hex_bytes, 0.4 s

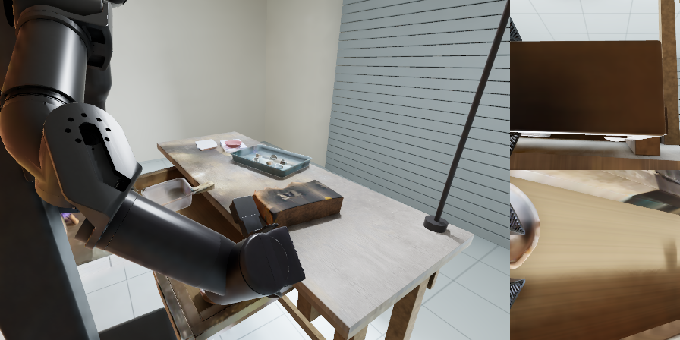R -69 476 496, -44 72 54, 84 11 53, 39. L -479 496 924, 83 20 53, 17 -98 11, 73. Camera 390, 0 38 93, 100 0 0

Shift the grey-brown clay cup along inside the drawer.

80C7F28078058197ECFFF800800800800800800B00
